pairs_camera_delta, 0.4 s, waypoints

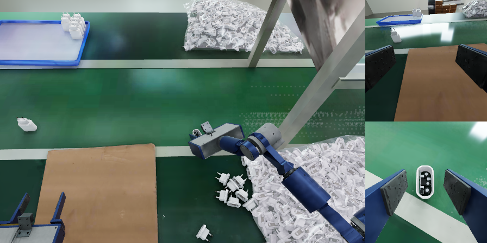R 60 47 905, -35 -9 93, 87 -41 28, 51. L -377 213 682, -7 -60 80, 100 0 8, 86. Camera 842, 3 -52 -85

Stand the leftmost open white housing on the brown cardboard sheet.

R: position x=+1 y=+4 z=+19 rotation rx=-0.7 ry=+0.3 rz=+0.5 grip=-8 | L: position x=+0 y=+0 z=+0 rotation rx=+0.0 ry=-0.1 rz=+0.0
